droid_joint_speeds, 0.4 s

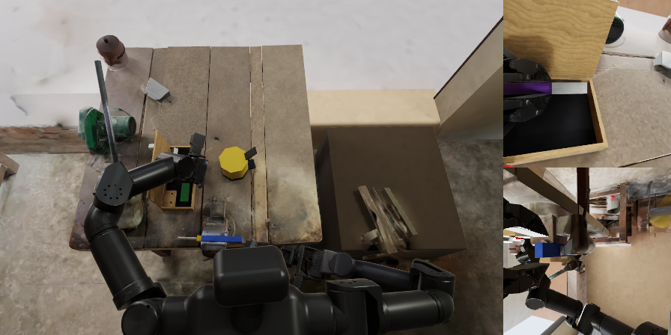R joints -19 -73 75 -130 60 -4 -27, 217 0 148, 29 96 -1, 1 0 100, 43. L joints 80 147 55 -86 134 29 74, 559 305 77, 40 55 -73, 0 -80 -60, 18. Camera 17 -13 1265, 41 0 -91, -1 -100 0

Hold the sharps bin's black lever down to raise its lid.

[0.00, 0.00, 0.00, 0.00, 0.00, 0.00, 0.00, 0.58, -0.04, 0.05, -0.15, 0.00, 0.03, -0.10, -0.08, 1.00]
